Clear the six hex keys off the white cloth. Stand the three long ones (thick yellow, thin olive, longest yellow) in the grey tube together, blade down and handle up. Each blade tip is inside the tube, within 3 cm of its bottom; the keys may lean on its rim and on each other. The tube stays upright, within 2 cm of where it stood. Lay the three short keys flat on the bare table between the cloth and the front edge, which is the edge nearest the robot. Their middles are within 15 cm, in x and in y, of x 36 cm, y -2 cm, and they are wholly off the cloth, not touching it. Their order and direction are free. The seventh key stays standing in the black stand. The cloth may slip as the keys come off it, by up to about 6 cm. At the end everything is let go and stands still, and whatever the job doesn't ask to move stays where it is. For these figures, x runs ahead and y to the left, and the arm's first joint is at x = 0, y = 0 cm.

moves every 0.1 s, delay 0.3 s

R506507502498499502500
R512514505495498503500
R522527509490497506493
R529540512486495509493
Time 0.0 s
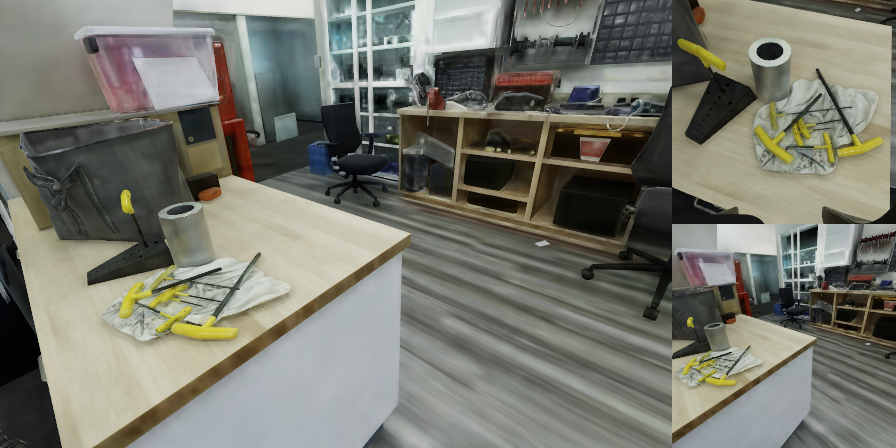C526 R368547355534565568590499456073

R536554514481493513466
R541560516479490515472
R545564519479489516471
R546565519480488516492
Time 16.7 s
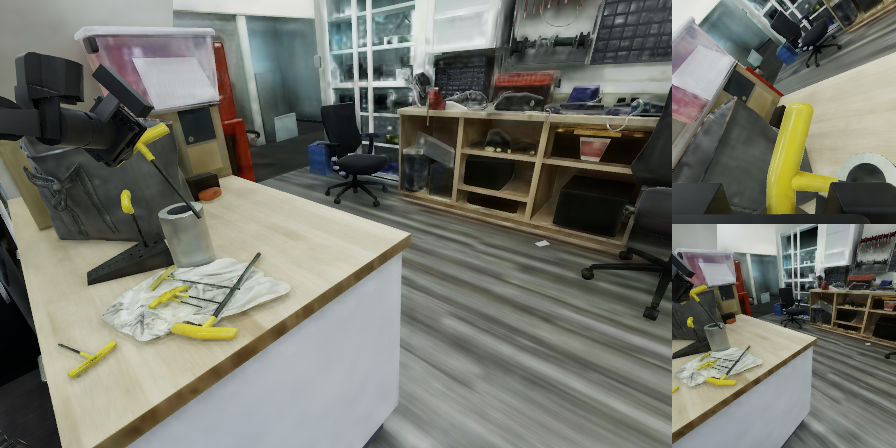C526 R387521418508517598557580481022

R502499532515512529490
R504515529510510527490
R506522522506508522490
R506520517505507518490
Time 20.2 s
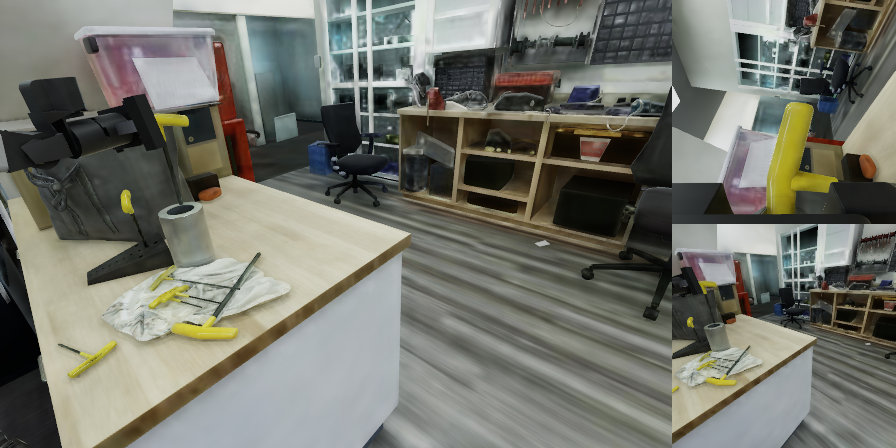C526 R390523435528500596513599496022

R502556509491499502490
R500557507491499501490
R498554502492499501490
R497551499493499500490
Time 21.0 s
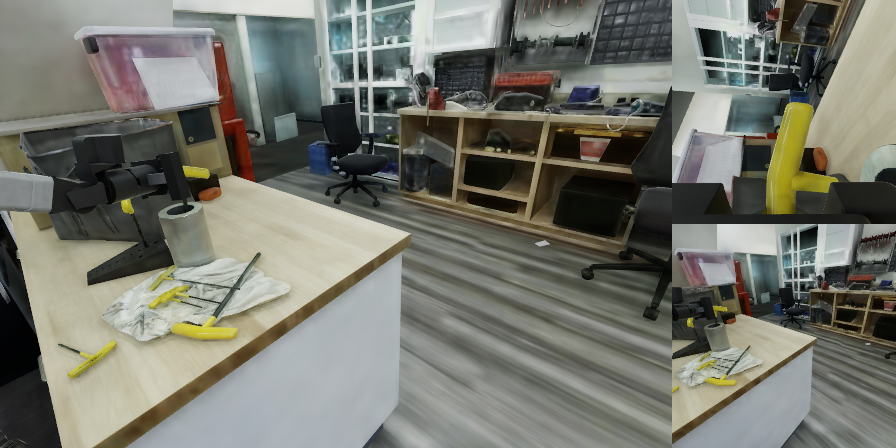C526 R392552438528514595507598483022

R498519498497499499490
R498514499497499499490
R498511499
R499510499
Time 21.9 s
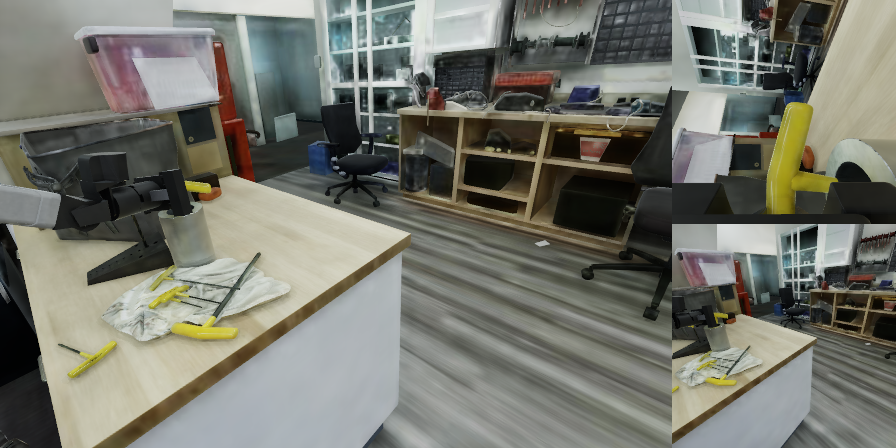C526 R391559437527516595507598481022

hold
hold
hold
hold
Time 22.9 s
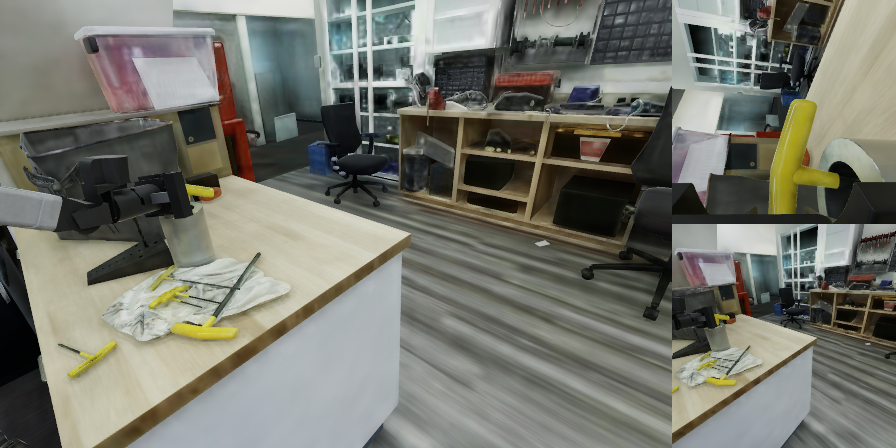C526 R391560437527516595508598481042

hold
R498492494
R496483488502500500500
R491473476
R488456467504499498500
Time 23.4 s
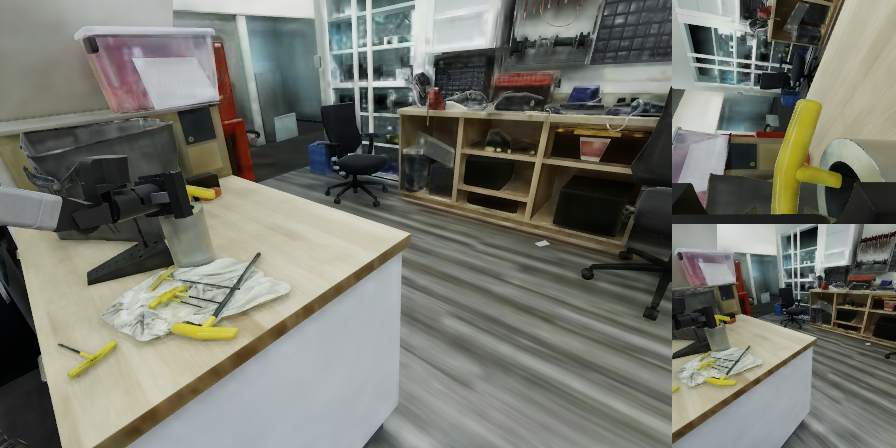C526 R391561437527517595508598480041

R487457459497495490500
R487464456491490483500
R489483458485484475500
R495500460482481471500
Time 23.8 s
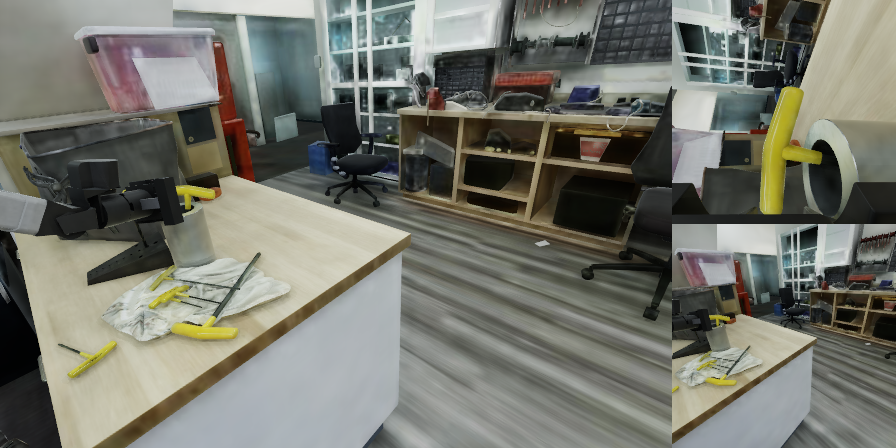C526 R386560429526522594507597476040

R498514463480479469492
R498518466480477467492
R500512470482476466493
R503502473484475464500
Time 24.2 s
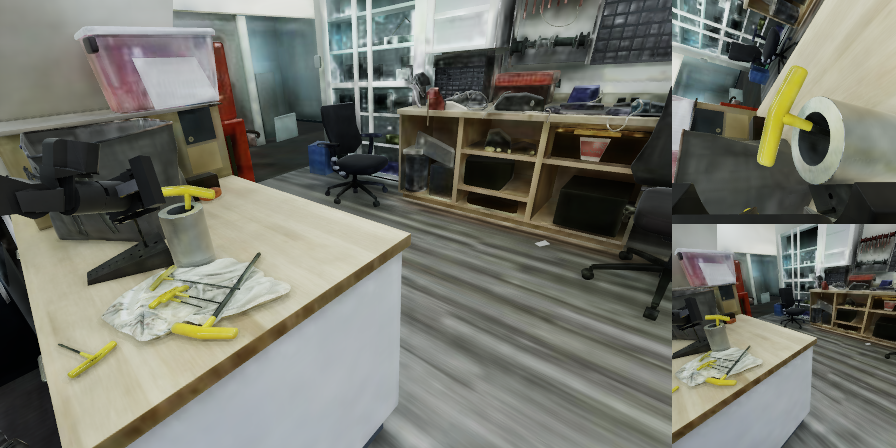C526 R382564416515541590532584456035

R507495477486475463500
R508495479487475463500
R509499479485476463500
R507502479484476463500
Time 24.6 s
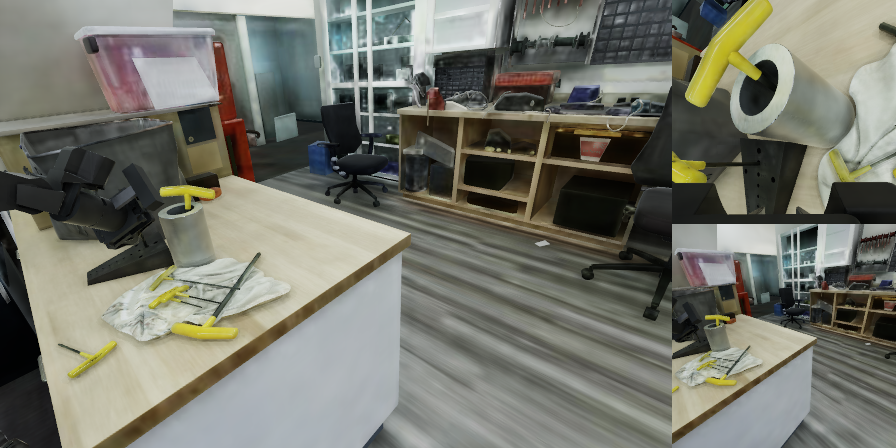C526 R379578404505563577563558448027

R507500483485478465500
R509501485486480468500
R512501488488484472500
R513503491489486475500
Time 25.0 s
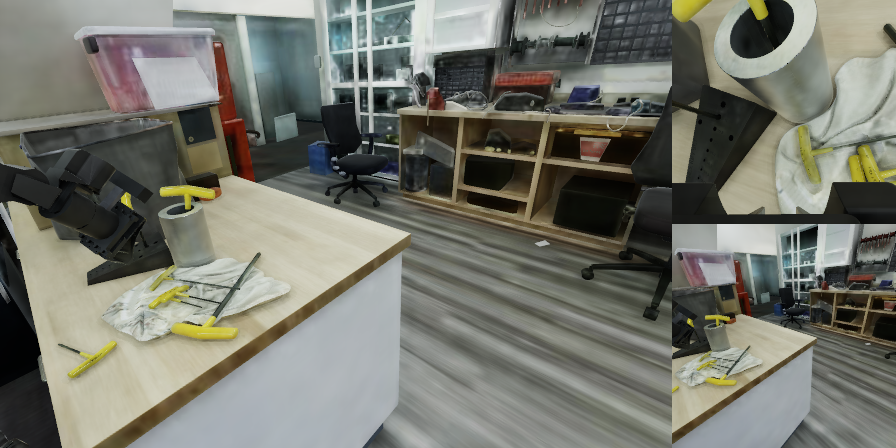C526 R377586395507578562590523462027

R513506495491490481500
R512510498493493486500
R510509499495497491500
R508506500497499494500
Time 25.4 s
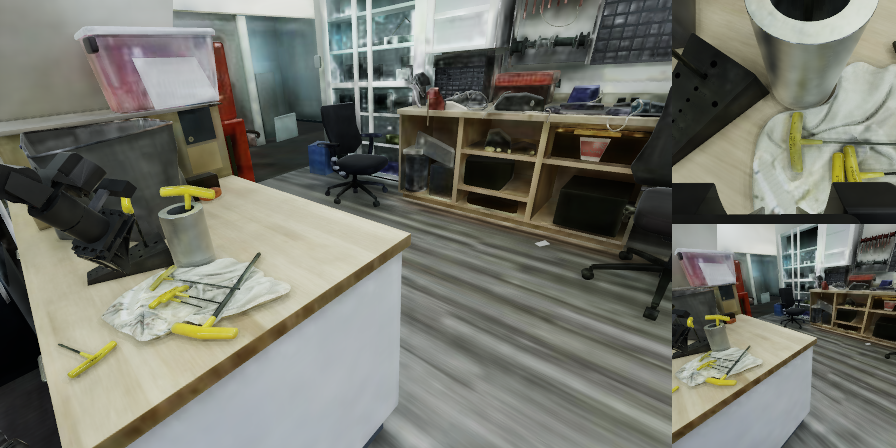C526 R378588392514581556597501474027

R506501501499500496500
R504499502500500497500
R503499502
R503499501
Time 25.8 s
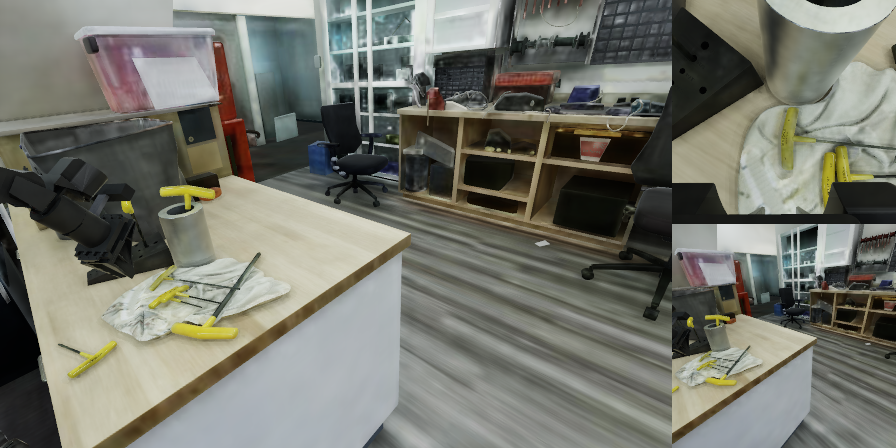C526 R380591391517583553597494477027

R502499501
R502499501
hold
hold
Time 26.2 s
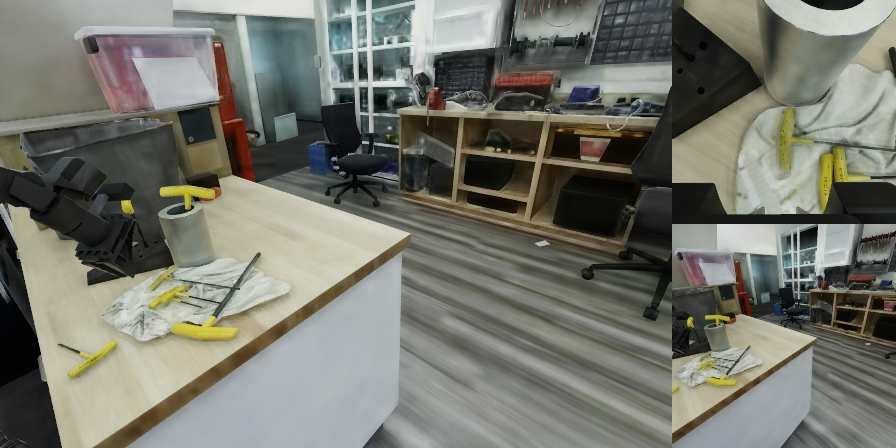C526 R380591392519583553597493477027

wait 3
R500499502
R500499502
R500499502
R500498501
R501498501
R501498501
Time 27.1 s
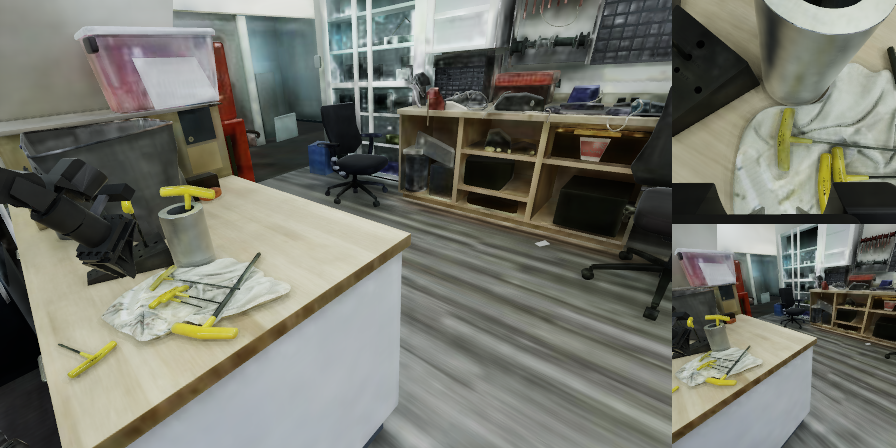C526 R380591391519583553597492477027

R501498501
R501498501
hold
hold
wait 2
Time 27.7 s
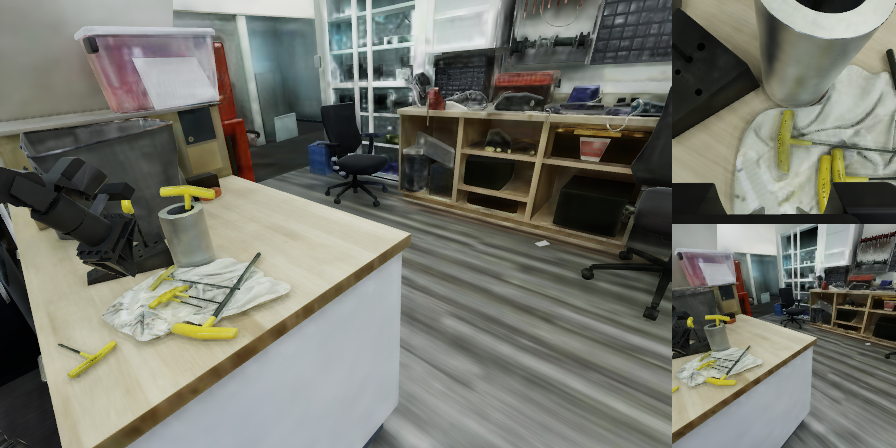C526 R381591392519582553597492477027

R504504508502500499500
R508508517505500497500
R510517523507499497500
R510525522506499497500
R506530515
R503533507
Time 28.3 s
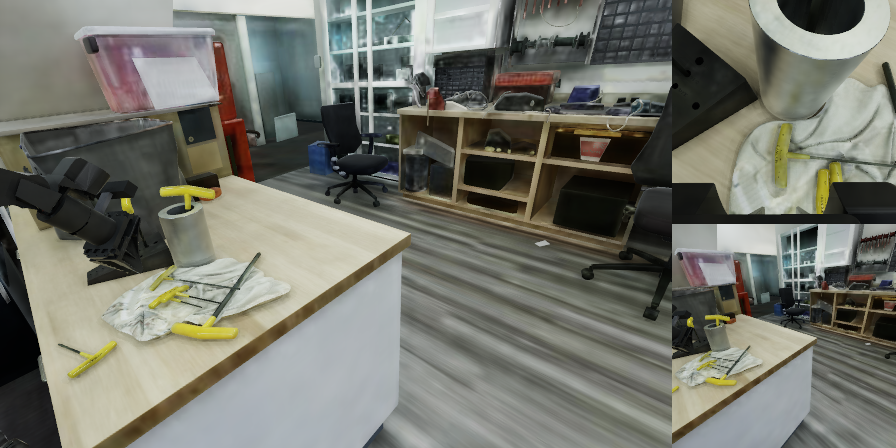C526 R383592398522578559597491476027

R500530501497499501500
R499525498496499501500
R499515497
R499508498
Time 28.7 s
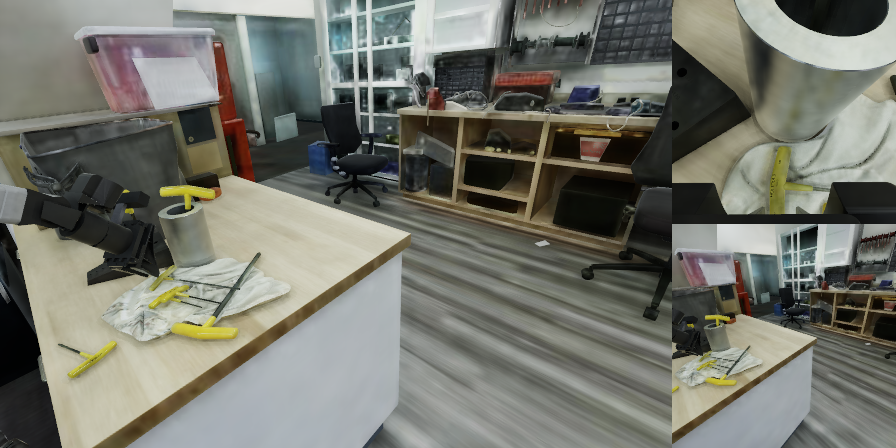C526 R385602403523576561597490477027

R499503499
hold
hold
hold
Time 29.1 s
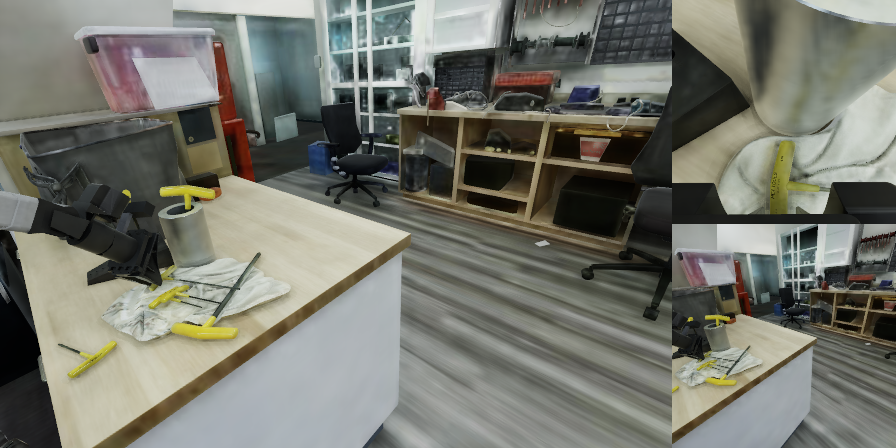C526 R385605402522577560597490477027

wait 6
R499501500500500501473
R499501499500500501473
R499501499500500500486
R500501499500501500487
R500501499500501500487
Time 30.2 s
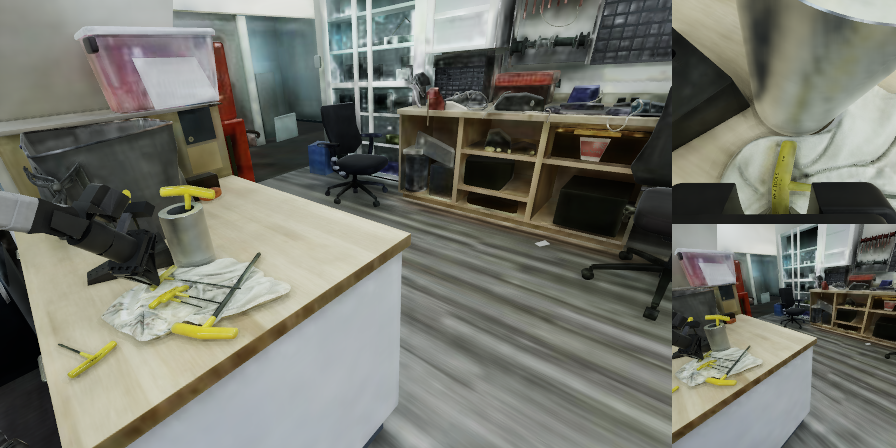C526 R385605402522577560597490478013

R499502498500500501487
R498488496500500500490
R498474494501500500490
R495458487503501501490
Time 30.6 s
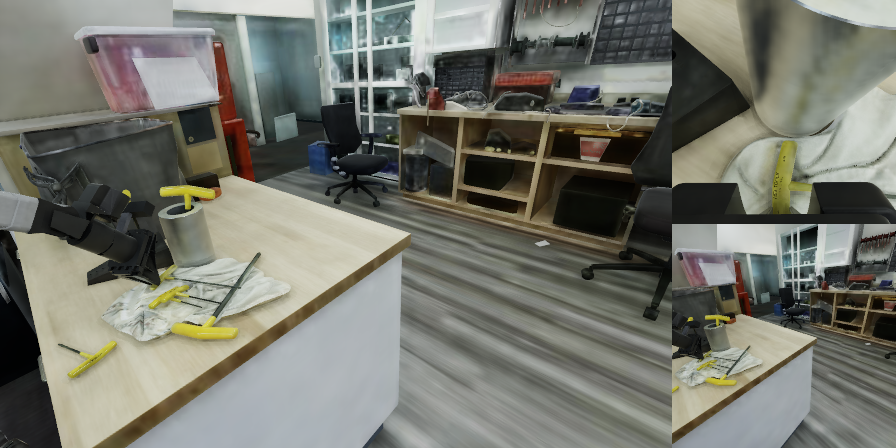C526 R385604402522577559597490478013

R492441483506502502490
R490420481518506507490
R489406482528510512490
R493402492535513518490
R499405501536516522490
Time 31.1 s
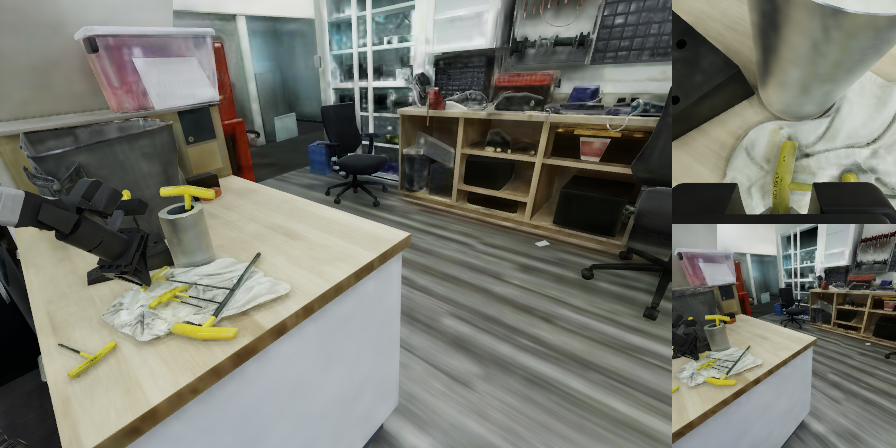C526 R382596397520578560597492477013

R501413508535516525490
R498419509534515527490
R498419510534515528490
R499416508535515528490
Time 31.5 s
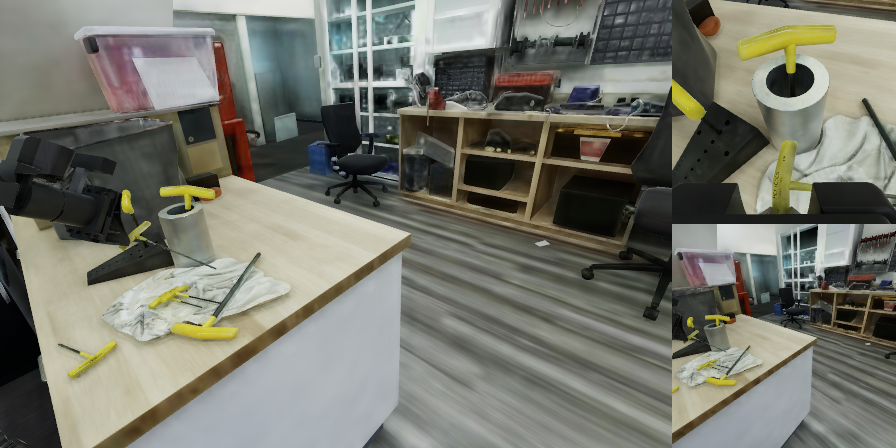C526 R382565399521550584591522464013

R501414506535516528490
R503413504535516529490
R506414502535517529490
R509413503536518528490
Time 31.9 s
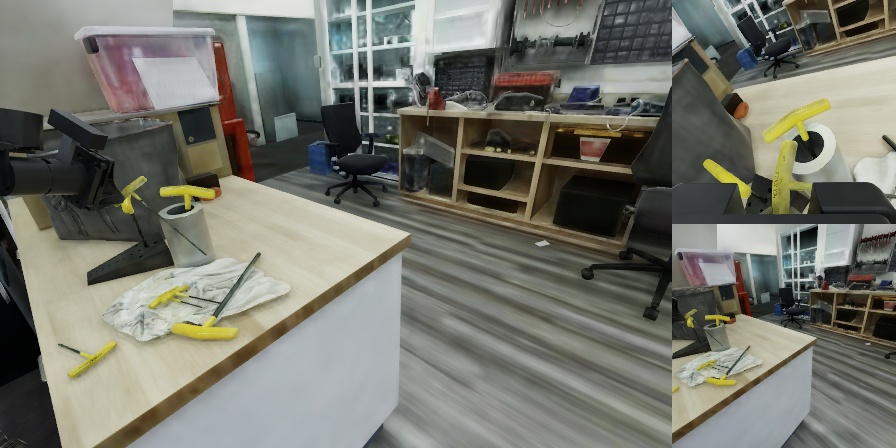C526 R382546405524526593579551465013

R509411503537518528490
R508407505538518527490
R503417510537516526490
R503433514535514525490
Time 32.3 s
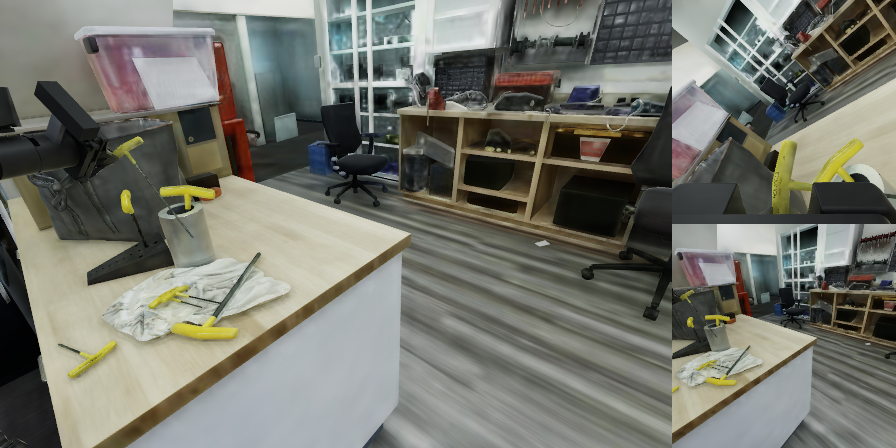C526 R385524410539500592554581478013

R505462516528511523490
R508483516522509522490
R508489511517508517490
R507482506516507513490
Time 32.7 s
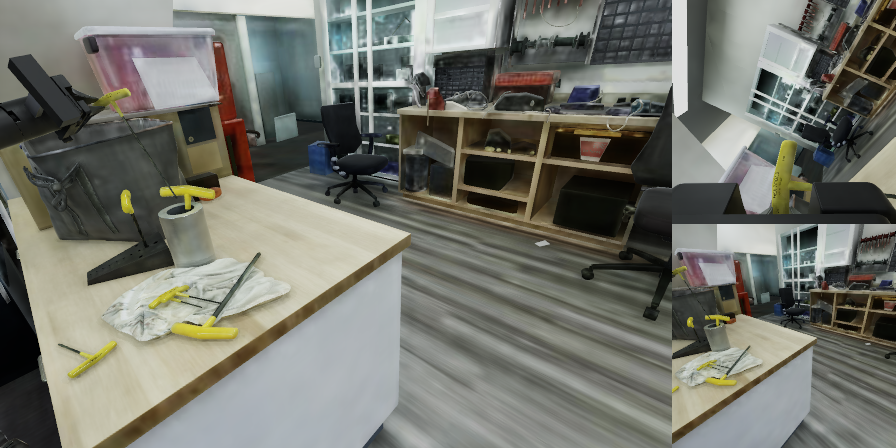C526 R383506415549480585537593501013

R505475500513505508490
R504474496510504505490
R503476495508503503490
R502479496507502501490
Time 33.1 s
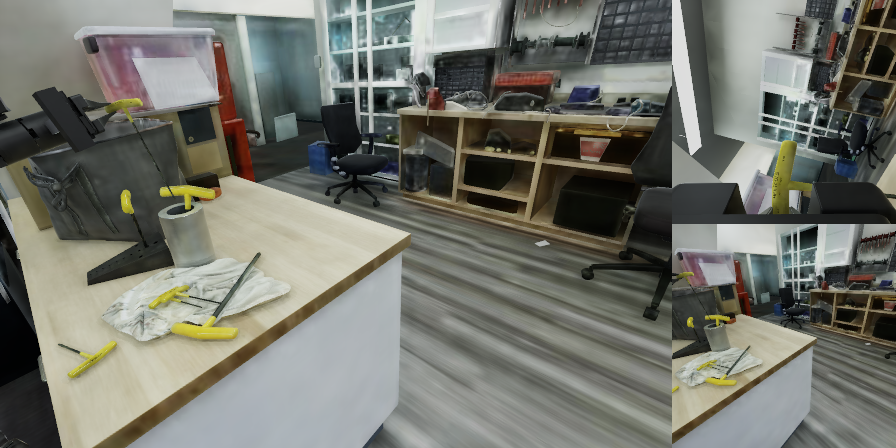C526 R385509420558479579523597509013

R501479496506501501490
R500480497505501501490
R500485497504500501490
R500491498
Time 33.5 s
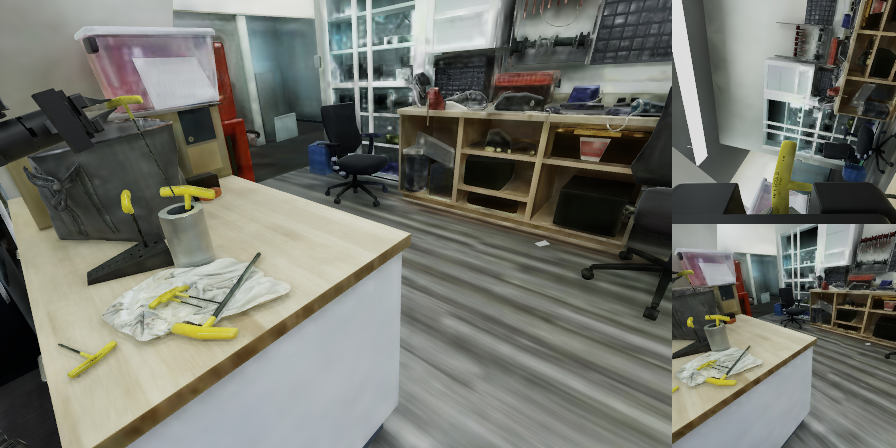C526 R385507419559478577522597511013

R500496498
R500496498
R500496498
R500496498
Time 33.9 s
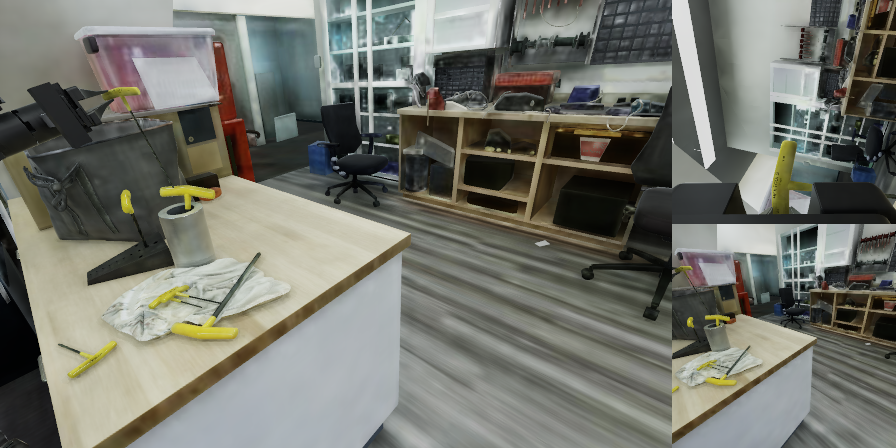C526 R385504419560476576521597514013

R499496498
R499496498
R500497498
R500497498
R500496498
R500497498
R500497498
R500497498
R500497498
R500497498
R500497498
R500497498
R500497499
R500498499
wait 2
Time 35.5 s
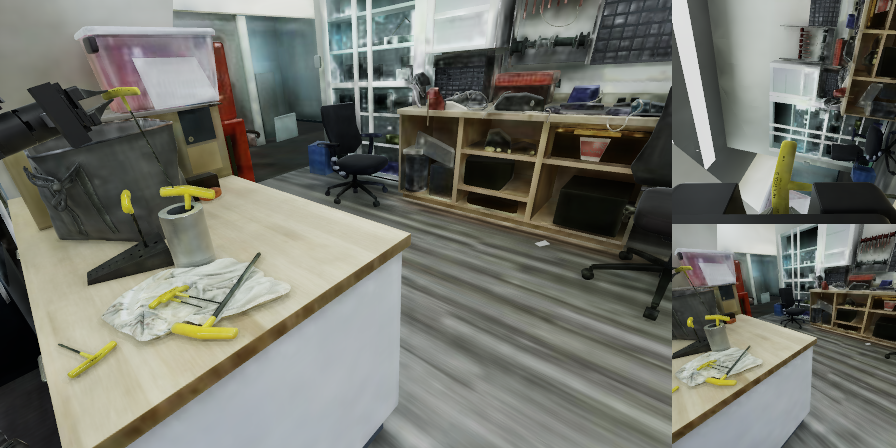C526 R385504419560476576521597514012

hold
R500506502499500500490
R502512505497500501490
R504525510494500502490
R505538514491500503490
R507549519490500503490
R508560523488500504490
R509573523489500504490
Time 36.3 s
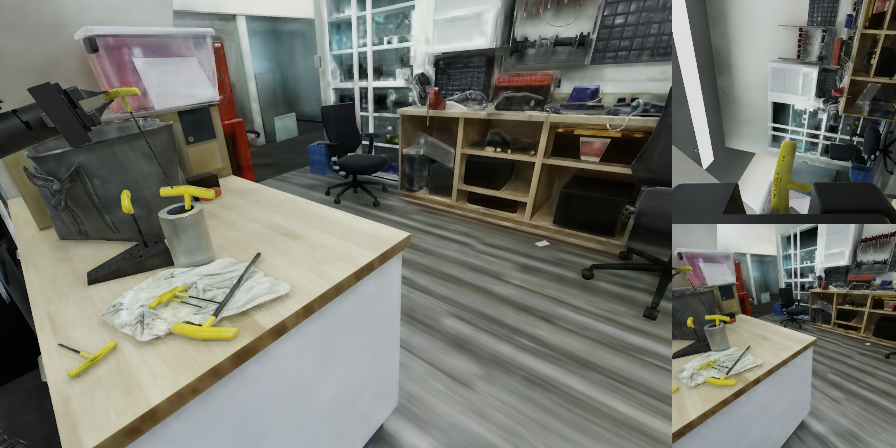C526 R385505419560478577520597512012

R508579519490501503490
R505583507494501501490
R503590499495501500490
R504598498495502500490
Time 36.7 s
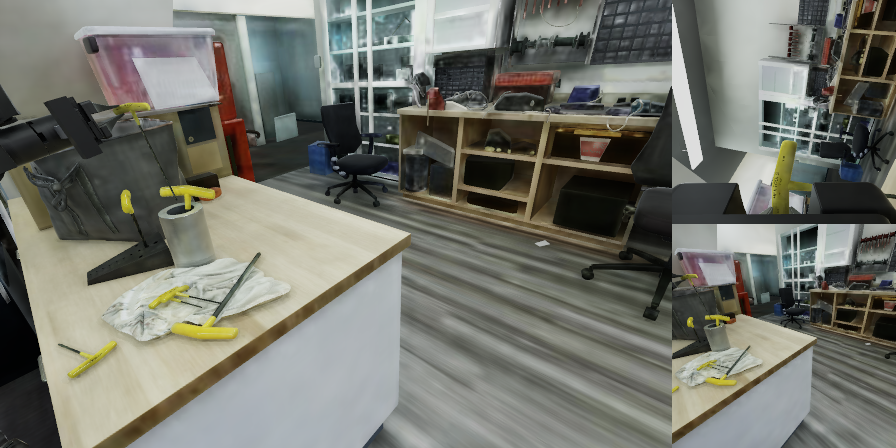C526 R387513423560480577519598510012

R504601500494502499490
R506598504493502500490
R507594507492502500490
R508584508491502501490
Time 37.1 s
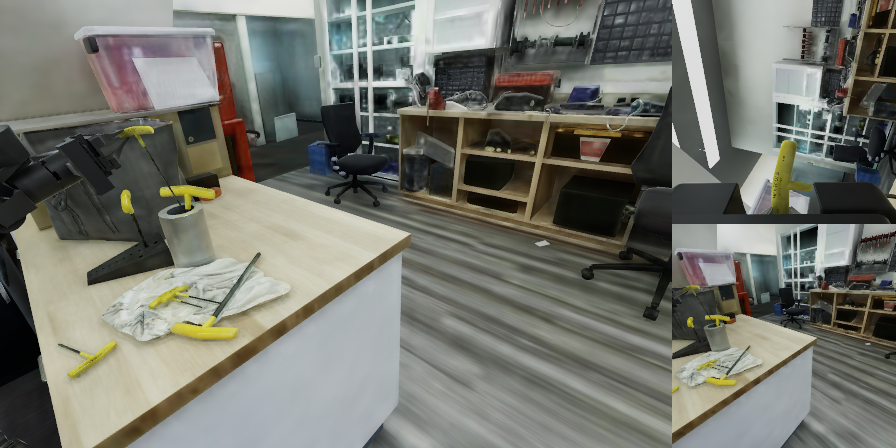C526 R386527420559470575523595520012

R508576506491502501490
R507562504491502501490
R507554503491502501490
R507546502492502502490
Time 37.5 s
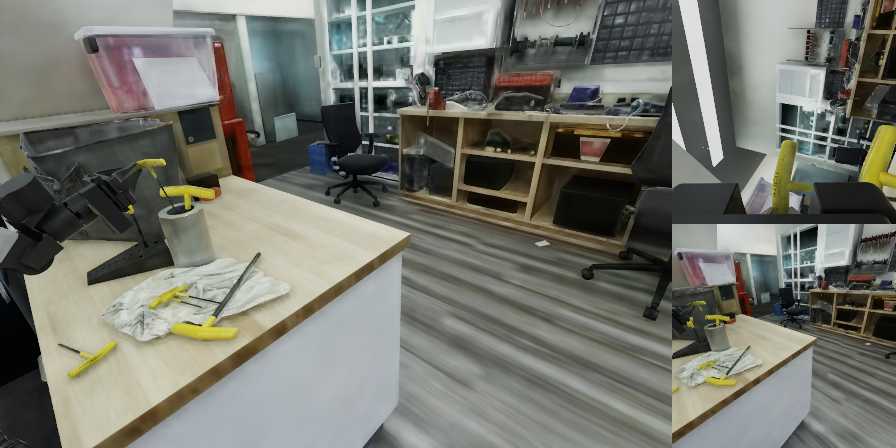C526 R386543422559468574525595521012

R506541501493501502490
R506538500493501502490
R506536500493502501490
R506536500493502501490
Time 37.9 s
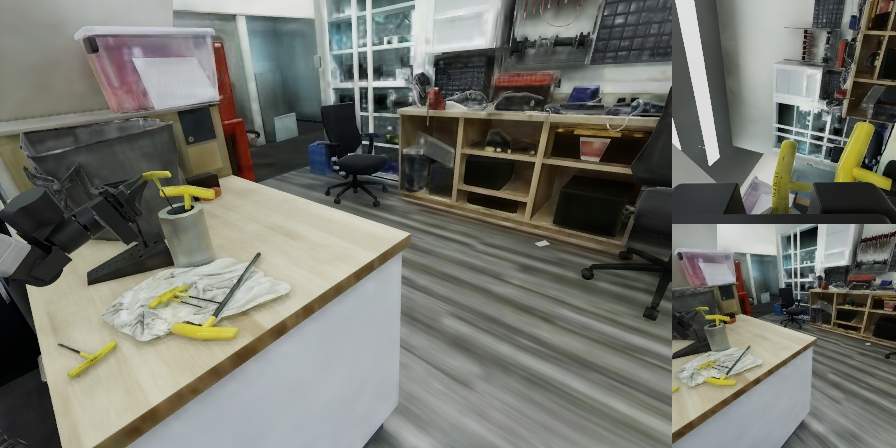C526 R387547422559469575525595519012

R506537500493502501490
R506534500493501502490
R504523499495501501490
R502509499
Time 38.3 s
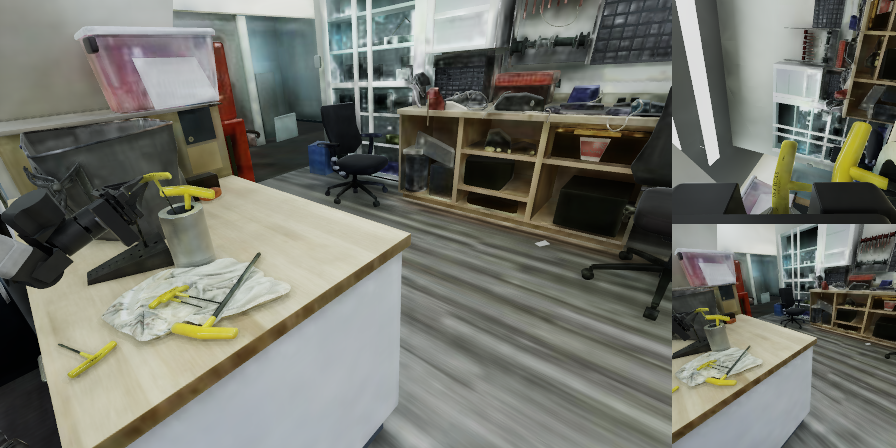C526 R387552422560471575525595517012

R500502499
R500502499
R500502499
hold
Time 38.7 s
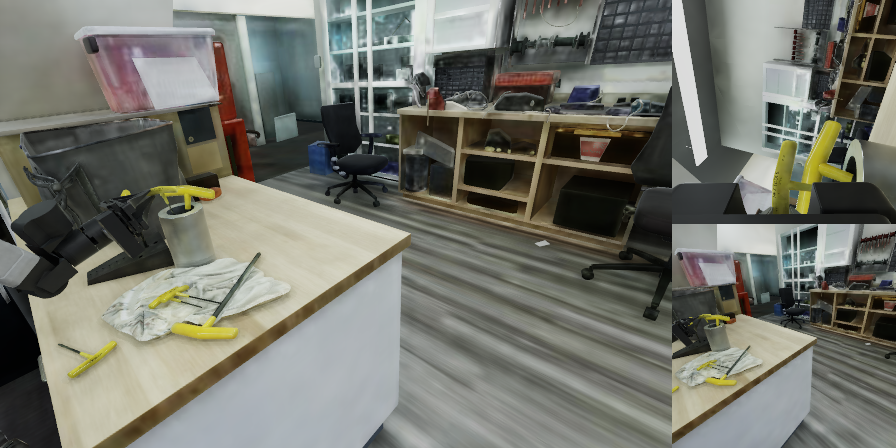C526 R388556422560474575525596514012

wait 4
R501500500500500500530
R501500500500500500530
R501499500500500501526
R499499501500500501505
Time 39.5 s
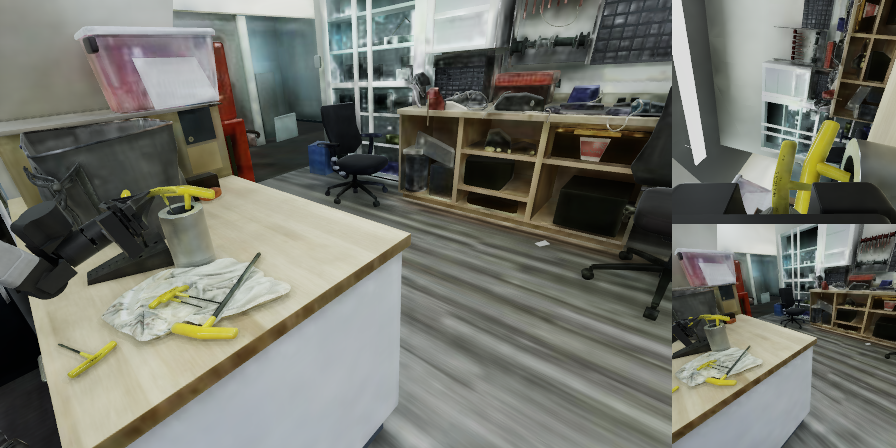C526 R388557422560474576525596513015

R498498501
R498498501
R498498501
R498497501
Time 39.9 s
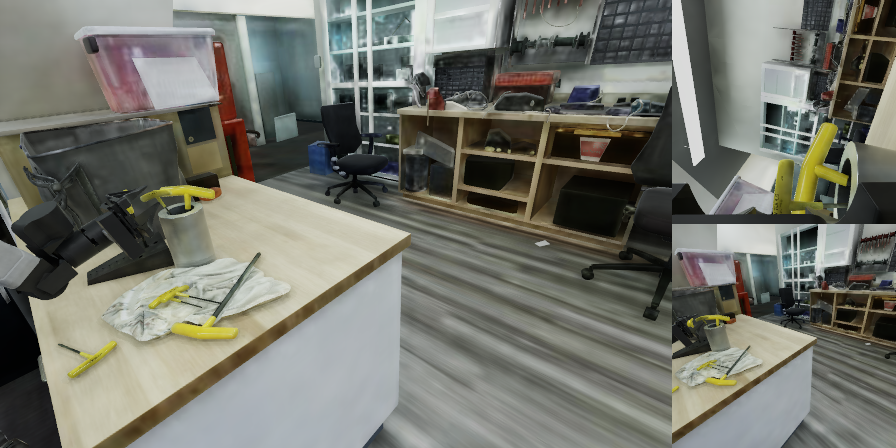C526 R388557422560474575525596513043

R494493496502499500500
R489488490
R481484479503499499500
R474472471505500498500
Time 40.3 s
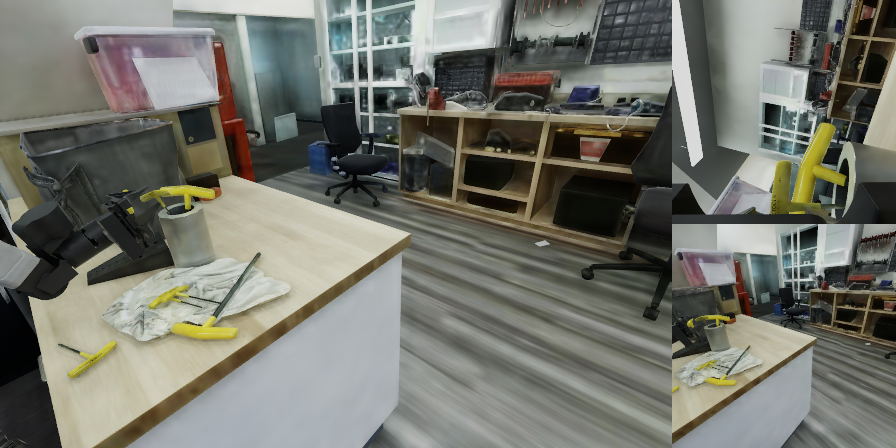C526 R388559421561476576524596511043

R475468469498493493500
R479475471490487489500
R489488476481480485500
R498498478476477482500
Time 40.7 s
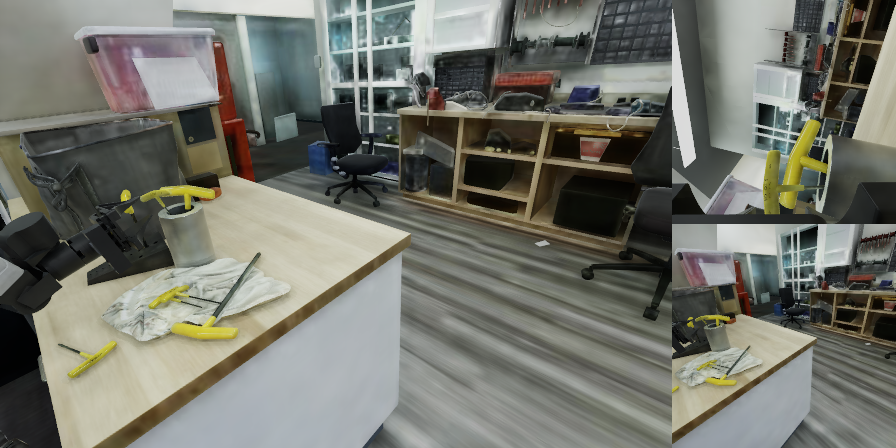C526 R384560413561479576524597508043

R500503480474473481492
R494502482475470479492
R491499484475467479494
R493493487477466478500
